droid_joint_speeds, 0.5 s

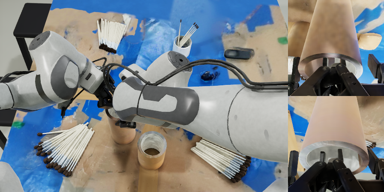R joints 49 -10 -4 -149 47 151 -92, 322 80 204, -3 49 -87, -99 -10 -2, 41. L joints -55 -22 37 -155 -26 146 85, 392 94 204, 4 -48 -88, 100 10 -1, 41. Camera -60 -23 993, 51 3 -86, 5 -100 0

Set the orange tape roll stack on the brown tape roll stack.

[-0.13, -0.32, -0.06, -0.08, -0.17, -0.24, 0.06, 0.54, 0.19, -0.31, -0.33, -0.08, 0.19, -0.19, -0.37, 0.55]
